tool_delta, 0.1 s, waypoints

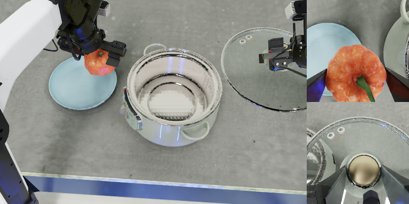R 274 486 428, -8 76 65, 99 -1 14, 45. L -130 588 500, 11 95 28, 93 0 -37, 76. Camera 753, 1 85 53, 100 -1 0

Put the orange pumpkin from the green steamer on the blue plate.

R500500500501500500479 L495473521502503493479
